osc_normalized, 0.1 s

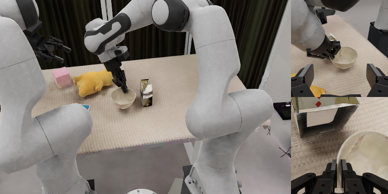R 475 3 73, -41 -34 -84, -89 33 31, 5. L 523 245 254, -32 -87 -39, -94 34 0, 70. Camera -478 72 870, 74 -13 -66, -17 -99 0

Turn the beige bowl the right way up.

[0.000, 0.000, -0.011, 0.000, 0.000, 0.000, 1.00, 0.000, 0.000, 0.000, 0.000, 0.000, 0.000, -0.64]
